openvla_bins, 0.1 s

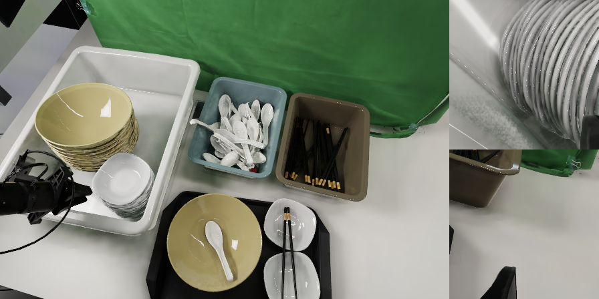R 312 320 510, 32 -69 65, 92 5 -39, 100. L -313 96 632, 47 7 88, 63 -73 -27, 18. Camera 774, -1 -48 -88

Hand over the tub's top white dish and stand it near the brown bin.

128 128 128 128 128 128 255 128 128 128 128 128 128 44
